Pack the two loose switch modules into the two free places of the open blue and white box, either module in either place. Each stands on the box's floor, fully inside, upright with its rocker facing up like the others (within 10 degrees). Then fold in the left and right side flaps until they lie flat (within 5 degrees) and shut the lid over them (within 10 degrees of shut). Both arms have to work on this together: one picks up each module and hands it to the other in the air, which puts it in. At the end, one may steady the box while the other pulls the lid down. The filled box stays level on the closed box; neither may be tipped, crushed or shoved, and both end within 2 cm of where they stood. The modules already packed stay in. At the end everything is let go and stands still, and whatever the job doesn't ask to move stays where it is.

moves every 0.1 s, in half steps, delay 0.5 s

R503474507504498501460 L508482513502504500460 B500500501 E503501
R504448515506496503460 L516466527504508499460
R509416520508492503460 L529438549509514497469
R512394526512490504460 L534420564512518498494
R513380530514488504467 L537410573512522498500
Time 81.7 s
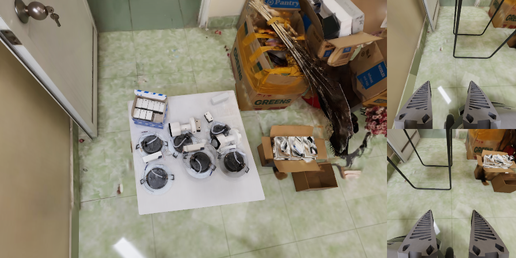C568 R588768205493586551599499515119e597666084 L476771183493587549599500514119e482666066 E500533

R514380529514488504489 L539408573512522498500
R513378530514488504500 L536404577514522498500
R511376530514488504500 L538404577514522498500
R513374532514488504500 L539404575512520498500
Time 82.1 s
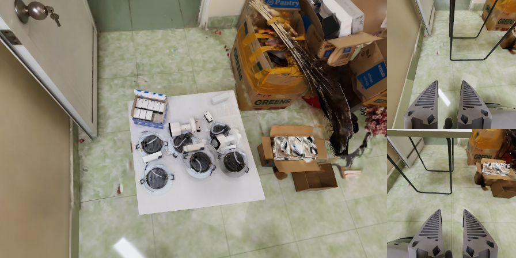C568 R589755209489583555598500519057e600666083 L481763190498585552600498507071e479666068 E500533

R510372536515488504500 L541404575512520498500
R510370538515488504500 L540404577514522498500
R508370538515488504500 L538402577514522498500
R508372538515490504500 L536402577512522498500
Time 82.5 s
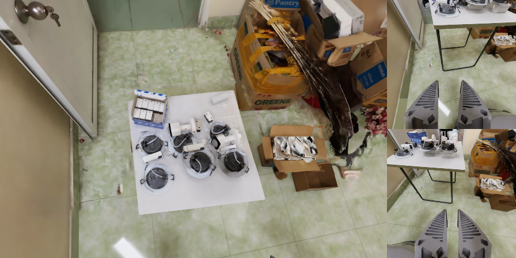C568 R592731216482576562596501527033e609667084 L490746204508580559600496492070e473665074 E500533

R507378535514490504500 L538402577512522498500
R504404527512490502500 L536404577514520498500
R504426523510492502500 L537406575514520498500
R500462510 L538404577514522498500
